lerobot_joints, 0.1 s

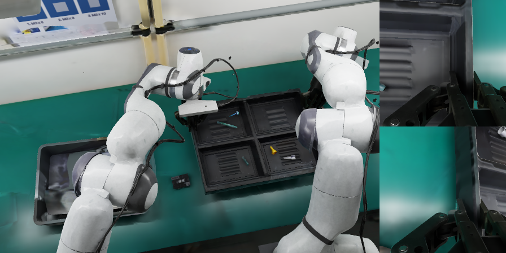R joints -12 50 -19 -75 17 83 -42, 517 -540 84, -53 34 -78, -1 91 41, 20. L joints -30 56 -6 -61 -6 97 -34, 544 -83 75, -38 2 -93, -1 100 3, 22. Camera 2 30 1260, 42 -8 -90, -18 -98 0
{"right_j1.pos": -11.8, "right_j2.pos": 50.0, "right_j3.pos": -18.6, "right_j4.pos": -74.9, "right_j5.pos": 17.1, "right_j6.pos": 82.9, "right_j7.pos": -42.0, "right_grip.pos": 23, "left_j1.pos": -30.0, "left_j2.pos": 55.7, "left_j3.pos": -5.8, "left_j4.pos": -61.1, "left_j5.pos": -5.7, "left_j6.pos": 97.1, "left_j7.pos": -34.2, "left_grip.pos": 24}

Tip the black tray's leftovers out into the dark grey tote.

{"right_j1.pos": -8.7, "right_j2.pos": 43.4, "right_j3.pos": -18.2, "right_j4.pos": -81.3, "right_j5.pos": 18.8, "right_j6.pos": 82.6, "right_j7.pos": -37.3, "right_grip.pos": 0, "left_j1.pos": -27.2, "left_j2.pos": 49.9, "left_j3.pos": -5.1, "left_j4.pos": -65.2, "left_j5.pos": -4.6, "left_j6.pos": 94.8, "left_j7.pos": -29.2, "left_grip.pos": 0}
